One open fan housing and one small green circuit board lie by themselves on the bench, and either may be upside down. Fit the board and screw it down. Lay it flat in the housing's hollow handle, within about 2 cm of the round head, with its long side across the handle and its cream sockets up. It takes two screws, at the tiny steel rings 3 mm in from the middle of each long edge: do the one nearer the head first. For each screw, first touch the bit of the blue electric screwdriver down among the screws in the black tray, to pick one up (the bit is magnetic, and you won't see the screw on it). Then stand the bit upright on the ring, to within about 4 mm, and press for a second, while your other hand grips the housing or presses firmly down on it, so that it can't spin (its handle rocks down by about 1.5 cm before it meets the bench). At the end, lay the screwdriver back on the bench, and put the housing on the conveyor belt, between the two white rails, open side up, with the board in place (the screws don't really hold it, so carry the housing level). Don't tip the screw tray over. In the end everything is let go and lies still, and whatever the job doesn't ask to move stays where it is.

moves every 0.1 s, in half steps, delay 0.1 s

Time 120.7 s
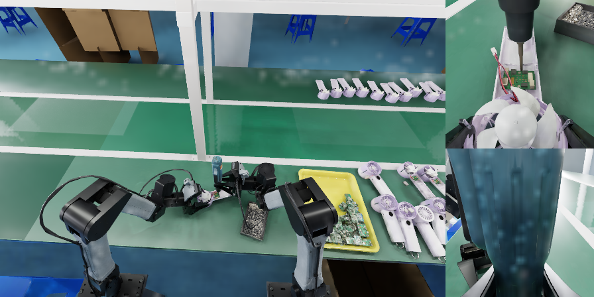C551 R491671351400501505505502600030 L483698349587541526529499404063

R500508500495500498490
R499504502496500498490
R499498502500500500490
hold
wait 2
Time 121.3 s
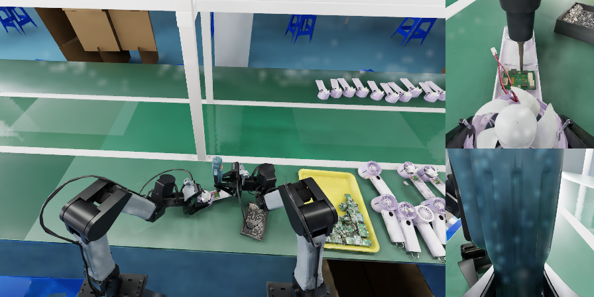C551 R491671351400501505505501600030 L483698349587541526529499404063

R498500504
R498498504
R498498504
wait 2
R498500504
R498500504
hold
R498500504
hold
R498498504
R498496504500500500490
R499488502504500502490
R499480502507500503490
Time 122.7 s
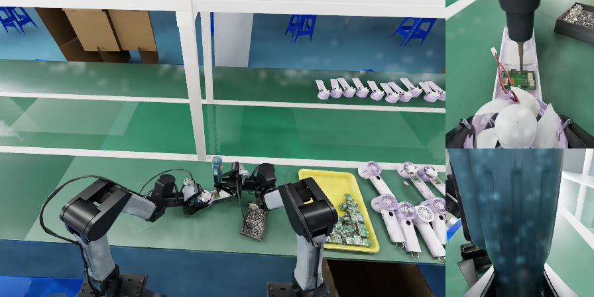C551 R491671351400501505505501600030 L483698349587541526529499404063

R499458502512500503490
R499436502517500505490
R499408502519500506490
R500378500523500508490
R502376501527500508490
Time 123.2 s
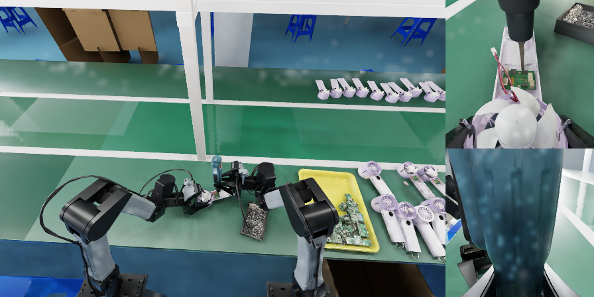C551 R491670351400502505505506600030 L483698349587541526529499404063

R504360502529502508490
R504360502524504504490
R509372500514512497490
R513380499508518492490
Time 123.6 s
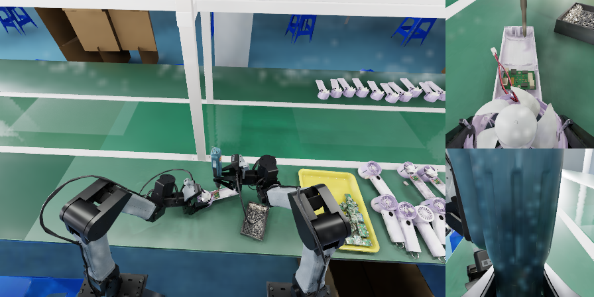C551 R491658352400503506506506600030 L483698349587541526529499404063

R520400498500524485490
R525420498494528480490
R534436497488530477490 L502498501
R544446495486532477490 L500496500
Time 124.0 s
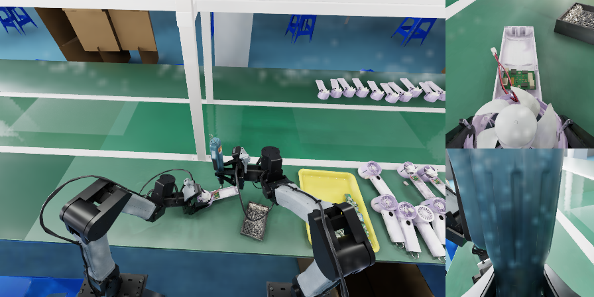C551 R494652351403517518521516597030 L483698349587541526529499404063

R553450495488530477490 L500484500505500498490
R560448493491530476490 L499470502509500495490
R566446494494530478490 L499446502512500492490
R572444494496530479490 L503420503517500492490
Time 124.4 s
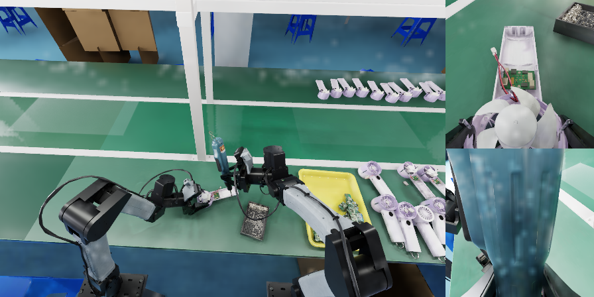C551 R501655349411538527539530587030 L482698347587542525529498404063

R576444492496528479490 L496394505517498490490
R578446492495526481490 L491370511523494488490
R571448492499522482490 L467376510523488488490
R567450492502520486490 L447396505517482490490
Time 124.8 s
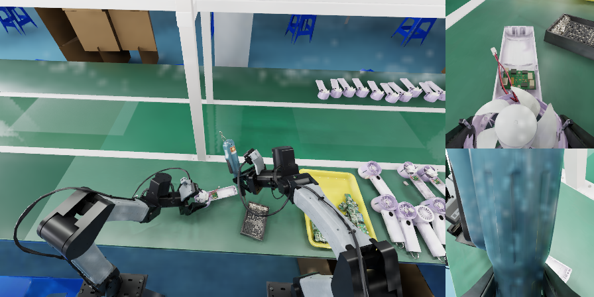C551 R513658347424556533558536573030 L480686344587541526529500404063

R553448493507514488490 L438422508514478493490
R550446496510512491490 L430432515513476495490
R548442501512512492490 L428432525514476493490
R549442504515512491490 L418430532516474494490
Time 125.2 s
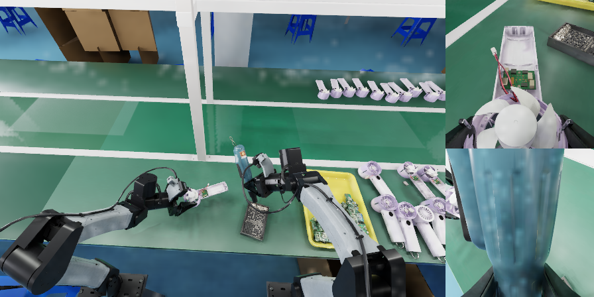C551 R523663343434569531569539561030 L468681343584542535539498408063

R533436510519508495490 L446438529518482493490
R533438510519508495490 L449440532518484495490
R535442511518508495490 L445444541518484495490
R544446510516512494490 L427438551519480495490
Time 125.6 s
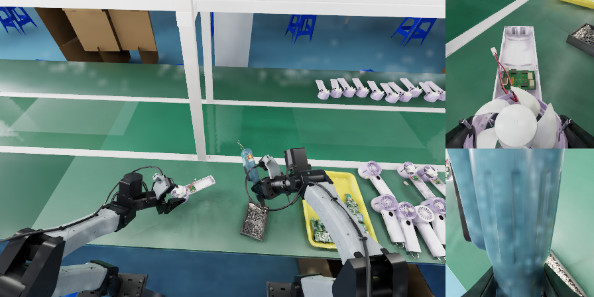C551 R529665341443576529576537553030 L457680345579544543550494414063

R533444514519508497490 L447434547524486495490
R533448514517508496490 L454430554528490497490
R533452514516508494490 L453426567529490498490
R539458515512512492490 L440420583529486498490
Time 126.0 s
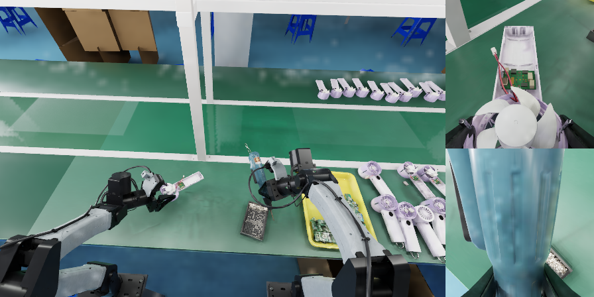C551 R535667340450582528582535544030 L447679349575545549558492419063

R531456518516508494490 L453428573529488498490
R532464516513510495490 L457436573529490499490
R534468517510512493490 L456440577528488501490
R542476518506514492490 L443438595528484501490
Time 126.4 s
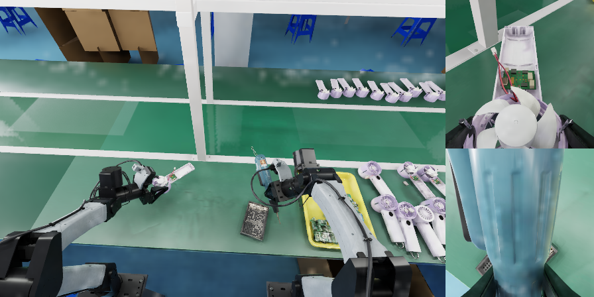C551 R541669338458587525587531537030 L439678356570545555565491424063

R532472523510512493490 L454432585530488502490
R532476523508512492490 L457434588529488504490
R532478521506514492490 L455436592529486504490
R537482520504518491490 L446440608528482506490
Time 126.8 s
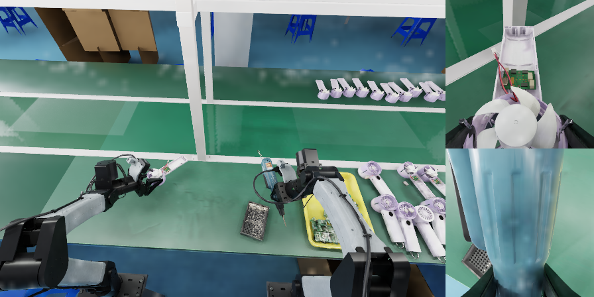C551 R547672337466592521592527530030 L432677365566545560570491429063

R530478522507514494490 L454442591528484506490
R530480522506516492490 L456440596528482506490
R530482522504516491490 L454440604528480506490
R534486522503520488490 L448440624528476506490
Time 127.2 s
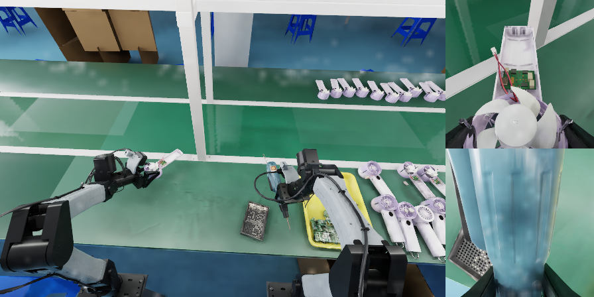C551 R551675336474595516595523521030 L428679374562546563574490434063

R528482521506516492490 L454438606530478507490
R526484520504518491490 L458438606532478507490
R526486520502520490490 L460440611530476507490
R530492522499522487490 L456442629530472507490
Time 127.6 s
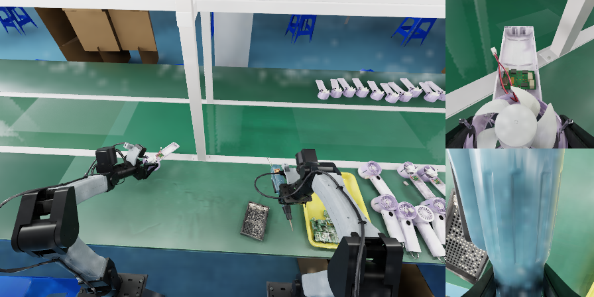C551 R555678335481598510598517513030 L423680385556548567580490440063

R523486521502518490490 L465436611532476507490
R522486520503518488490 L472436610532476507490
R520486520501520487490 L478438615530474507490
R522492519497522486490 L482442632530472507490
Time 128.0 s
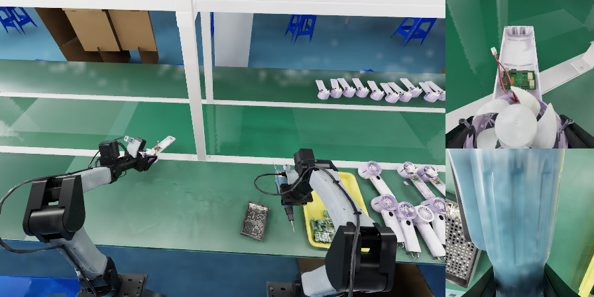C551 R559681335489599504599511504030 L419683396548550572585491449063

R515488520500518489490 L485438609530478507490
R512492516500516489490 L492440608530476507490
R511492516502514490490 L499442611531472505490
R510496517501516487490 L507446628531470505490
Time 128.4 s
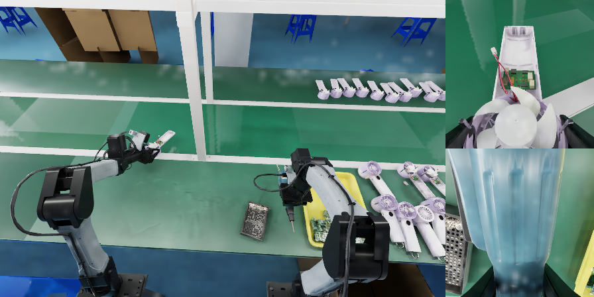C551 R560684335495600497600505496030 L420685408541551575590492457063

R508492517504512491490 L505442603531474505490
R508496517508510492490 L509442600531472505490
R507498518511508496490 L512440597531472505490
R506504516511506496490 L518442604531472503490
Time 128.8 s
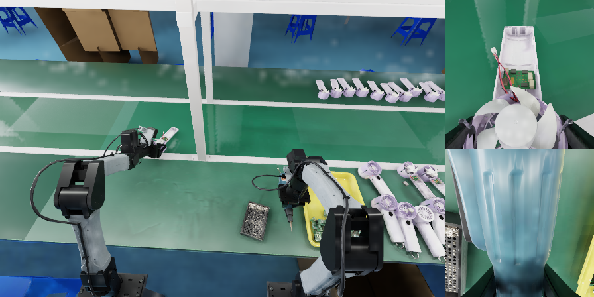C551 R561687335498600494600501492030 L424690417533553578593494465063

R505506513510504498490 L514440587531476503490
R504510511508504497490 L508444571530480500490
R504508511507504499490 L500446565530480500490
R503506512510504498490 L500444565532482501490
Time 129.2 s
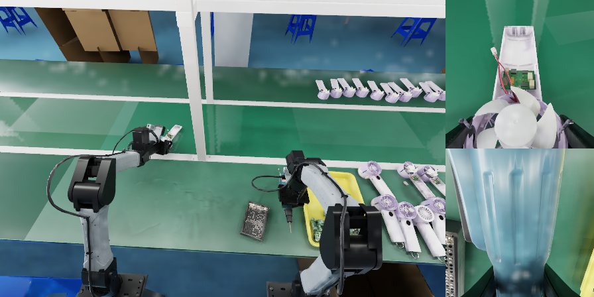C551 R561690335499600494600501491030 L429694423528554579595495470063

R504504511510502498490 L501440564533484499490
R504498511510502498490 L499430558535488500490
R506494511509502500490 L501428553536490498490
R505492513509502500490 L498432549533492499490
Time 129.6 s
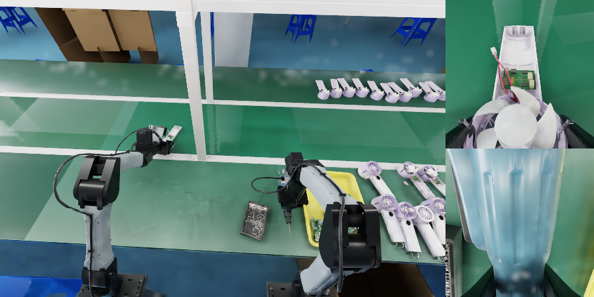C551 R561692335499600494600501491030 L429697424524555580596496474063

R504492511509502500490 L496438549533492499490
R504492511509502500490 L497442547531494498490
R505492509509502500490 L496442544531494498490
R505492509509502500490 L497442542529494499490
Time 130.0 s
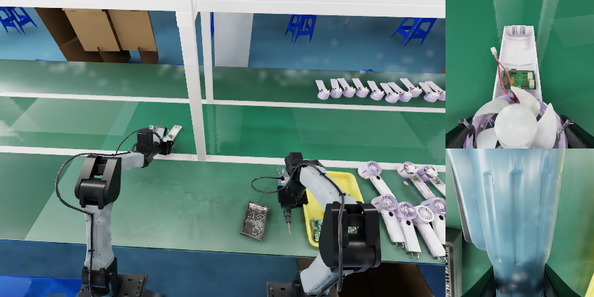C551 R561692336499600495600501491030 L429697425524553581596497474063

R505490509507502499490 L495444541529494499490
R505488509507502499490 L496442540529492499490
R505488509507502499490 L496442540529494499490
R505488509509502500490 L496442540527494499490
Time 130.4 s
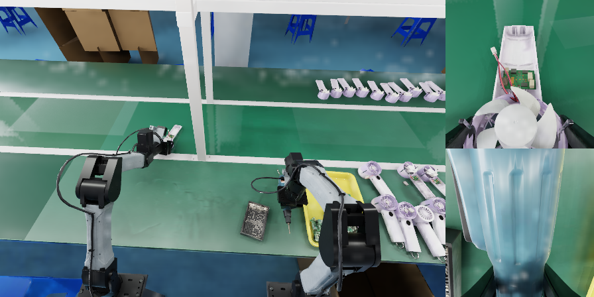C551 R561693336499600494600501491030 L429698426524552582596497474063

R505488509509502500490 L496442540527494499490
R505488509509502500490 L496442540527494499490
R505488509507502499490 L494442539527492499490
R504488506507502499490 L494442539527492499490
R504488506507502499490 L494442539527492499490
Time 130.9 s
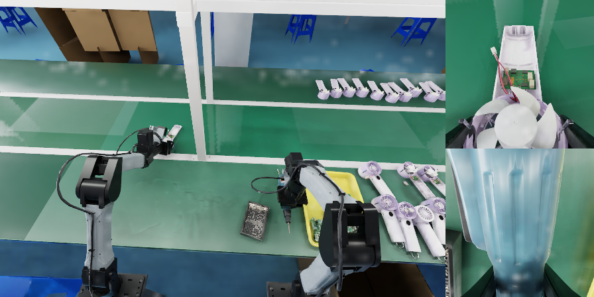C551 R561693336499600495600501491030 L429698426524552582597497474063

R504488506507502499490 L497442538526494500490
R504488506507502499490 L497442538526494500490
R504488506507502499490 L497440536526494500490
R504488506507502499490 L497440536526494500490
R505488504507502499490 L497440536526496500490
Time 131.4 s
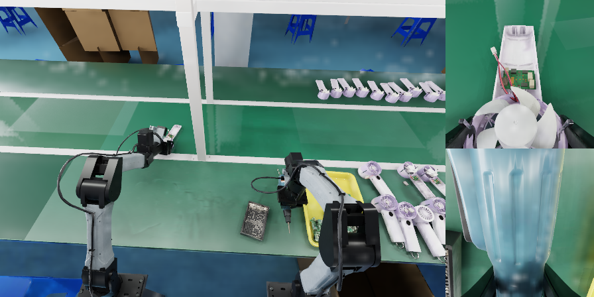C551 R561692336499600495600500491030 L428698426523552582597497475063

R503488503 L497440536525496498490
R503490503 L497440536525496498490
R501494503 L497440536525496498490
R501496503 L497440536524496500490
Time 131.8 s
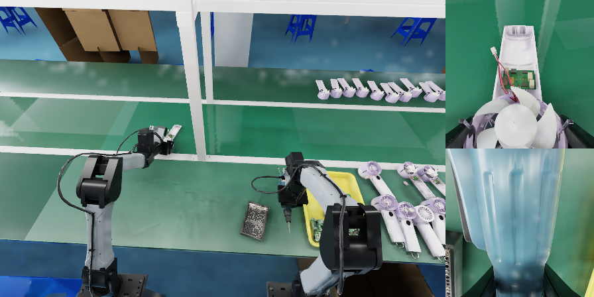C551 R561692337499600497600500490030 L428698426523552582597497475063

R501496503 L497440536526496500490
R501496503 L497442531524496500490
R501496503 L499448528522496499490
R502496501 L500450526522498499490
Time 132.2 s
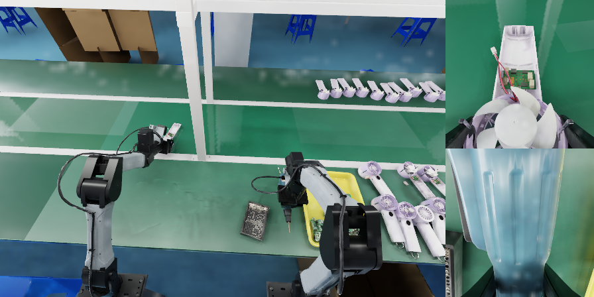C551 R561692337499600497600500490030 L428697427522550583597498476063

R502496501 L500450526522498499490
L500450526520498498490
L499452523520498500490
L499454523520498500490
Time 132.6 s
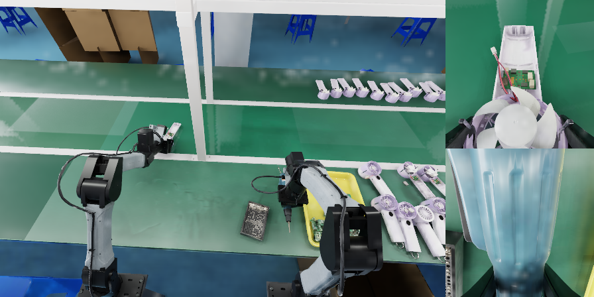C551 R561691337499600498600500490030 L428696428522550584597498476063

L499454523520498500490
L499454523520498500490
L499454523520498500490
L499454523520498500490
L499456522518498499490
L500462520515498500490
L501472513512500499490
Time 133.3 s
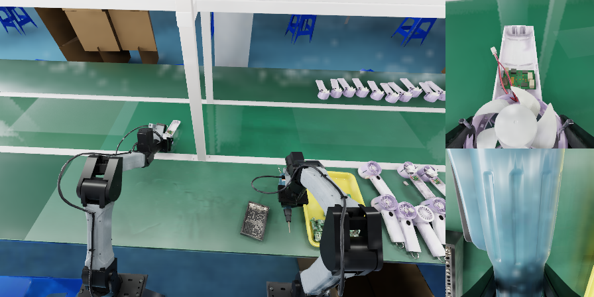C551 R561691337499600498600500490030 L428693430522545586597499476063

L500482509507500499490
L502486505
L500488504
L500488504
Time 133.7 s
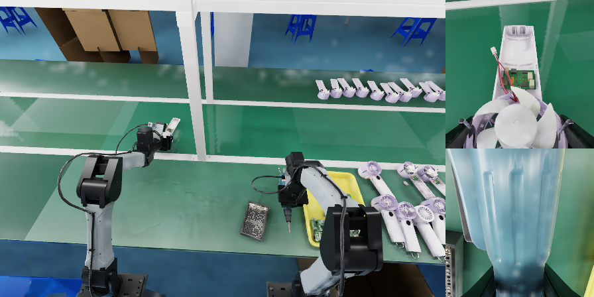C551 R561691337499600498600500490030 L428692430521544587597499477063

L500488504
L500488504
L500488504
L500490504
L500490504
L501492503
L501494503
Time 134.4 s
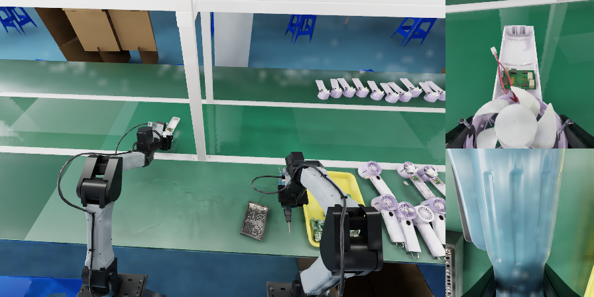C551 R561691337499600498600500490030 L428691430521543588597499477063

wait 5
R499506502 L500502500
R499512502 L500506500
R500528500 L500516500
R500540500 L501526498
R501548503 L501534498
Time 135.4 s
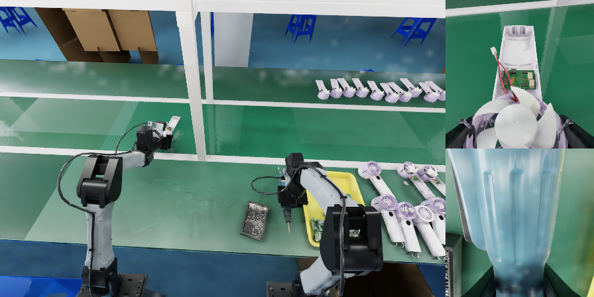C551 R561694336499600498600500490030 L428691431522542588597499477063

R499548506 L500540496
R500546509 L500538496
R499544506 L501536494
R500538504 L499532493
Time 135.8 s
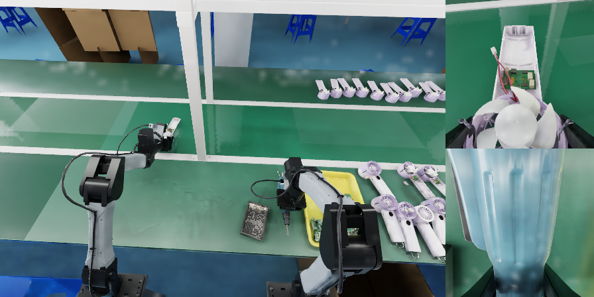C551 R561699336499600500600500490030 L428694432522541588597499477063

R500532504 L499528493
R500524504496500500532 L500524491497500501533
R501520503496500500532 L500522491497500501533
R501518498494500499528 L500522491496500500527
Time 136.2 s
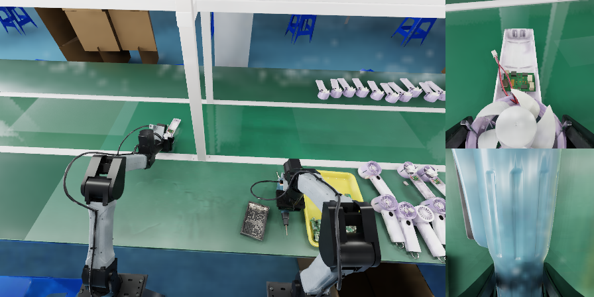C551 R561700338500600502600501490060 L428694432522540589597500477094

R500518491491500500500 L499528487493500501500
R499518487488500501500 L499530487493500501500
R498520484487500501500 L499530487493500501500
R498518484487500501500 L499532487493500501500
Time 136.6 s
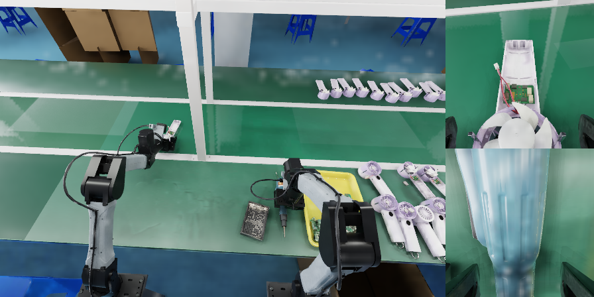C551 R561700339500600504600501490061 L428694432522539590597500477094

R498518484487500501500 L499532487490500502500
R498518484487500501500 L500534485490500502500
R498518484487500501500 L500534485490500502500
R498518484487500501500 L498534484490500502500
R500510485487500501500 L498524475490500502500
R500500485487500501500 L496512465490500502500
R499472487488500501500 L490490448490500502500
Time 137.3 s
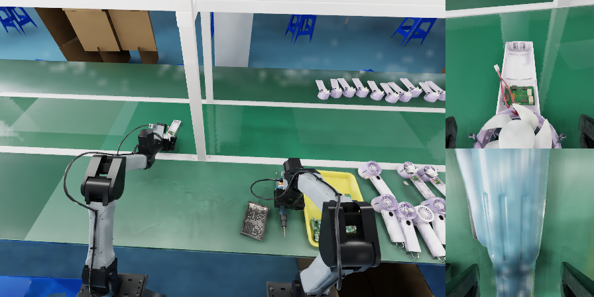C551 R561699339500600504600501490061 L428695431522540589597500477094

R498450484488500501500 L487456435493500501500
R497424481488500501500 L484410432
R499406478488500501500 L485386434
R499396473488500501500 L486386437
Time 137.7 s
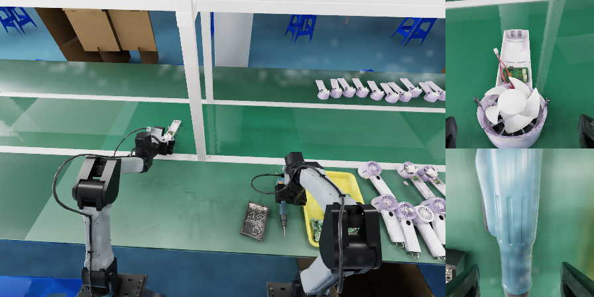C551 R561689341500600505600501490061 L427686423522540589597500477094

R499396467485500500500 L484402436495500502500
R499422462482500501500 L484436443488500501500
R499446462480500500500 L484462447486502503500
R500478461480500500500 L487496459484502502500
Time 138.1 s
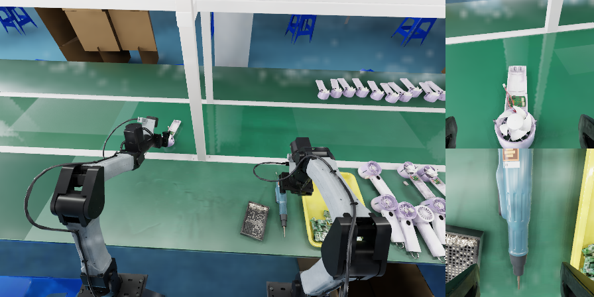C551 R561673342500600506600501490061 L426667418521535591597500477094

R499494467482500501500 L491520466483502504500
R499504473487500501500 L495528472484502502500
R500504480488500501500 L497524472486502503500
R498504484491500500500 L496518474488502501500
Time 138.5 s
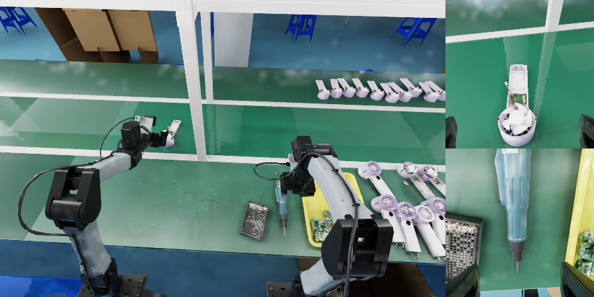C551 R561672339500600502600501490061 L425668417521538590597500477094

R497504486491500500500 L495516476490502502500
R499504487491500500500 L497514477490502502500
R499504487491500500500 L497514477490502502500
R499504487491500500500 L497512477490502502500
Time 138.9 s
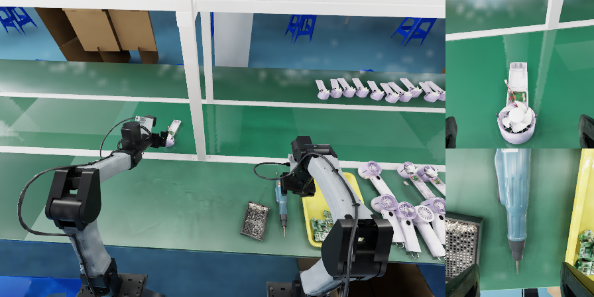C551 R561672339500600502600501490061 L425668417521539590597500477094

R499504487491500500500 L497512477493502501500
R499504487491500500500 L496510479493502501500
R499504487493500501500 L496510479493502501500
R499504487493500501500 L496508479493502501500
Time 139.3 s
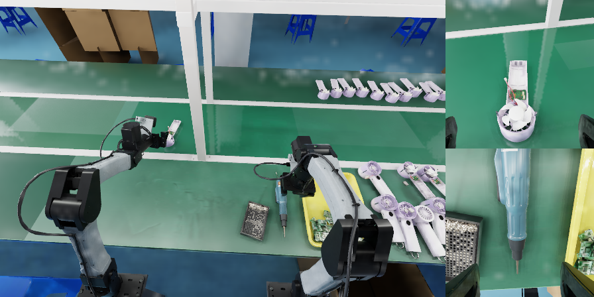C551 R561672339500600502600501490061 L425668416521540589597499477094

R499504487493500501500 L496508479493502501500
R499504488493500501500 L496508479493502501500
R499504488493500501500 L496508479493502501500
R499504488493500501500 L496508479493502501500
R499504488493500501500 L497506481495502502500
R499504488493500501500 L497502488
R498502490493500501500 L498500495
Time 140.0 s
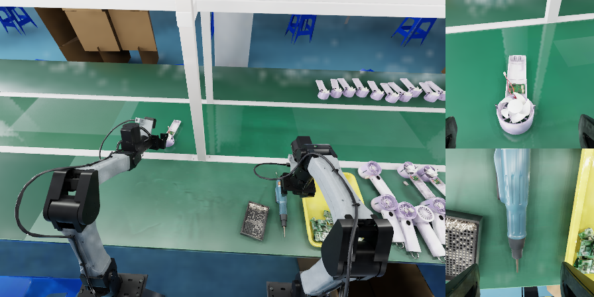C551 R561672338500600501600500490061 L425669414521542588597499477094

R498502495 L499502497
L499502497
hold
R498502504
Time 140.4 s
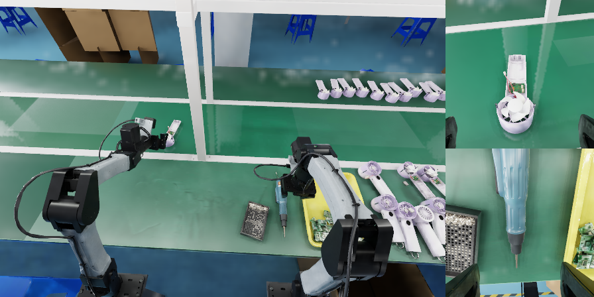C551 R561672337500600499600500490061 L425669414521542588597499477094

R498502504
R498504504
R499506502
R499506502
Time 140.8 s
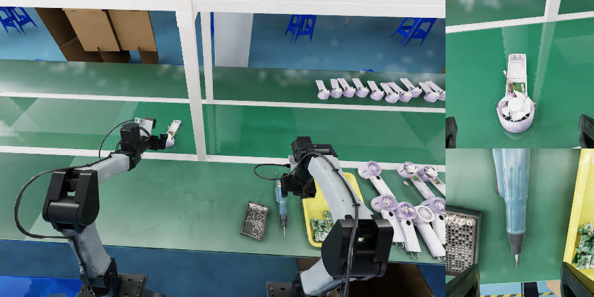C551 R561672337500600499600500490061 L425670414521542588597500476094

R499506502
R499506502
R499506502
R499506502
R499506502
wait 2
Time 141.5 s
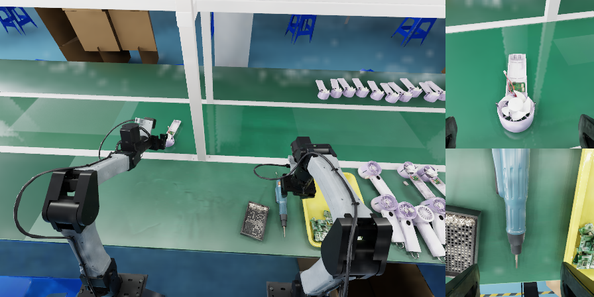C551 R561672337500600498600500490061 L425669414522542588597500476094

hold
hold
hold
hold
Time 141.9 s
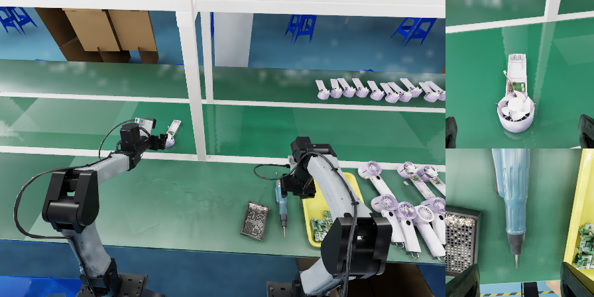C551 R561672337500600498600500490061 L425669414522542588597500476094

hold
hold
hold
hold
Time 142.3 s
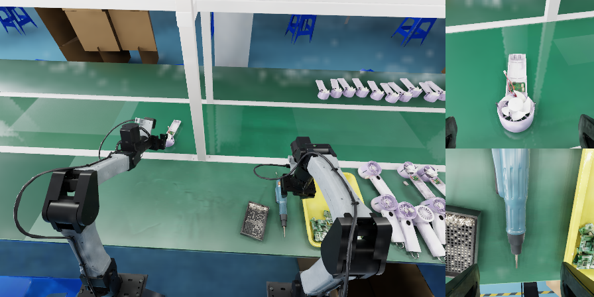C551 R561672337500600498600500490061 L425669414522542588597500476094

done
